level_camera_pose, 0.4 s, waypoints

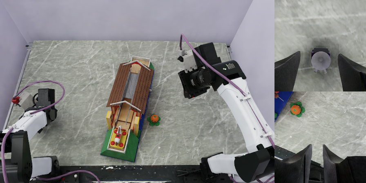R 213 732 446, -23 89 41, 89 2 45, 19. L -399 935 421, -61 72 32, 44 -2 90, 67. Camera 974, 3 85 52, 100 -3 0
R553683362477589541589502545019 L400734355439572532544498590067

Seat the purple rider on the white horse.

R553683362477589541589502545020 L401733355483598511547499588068
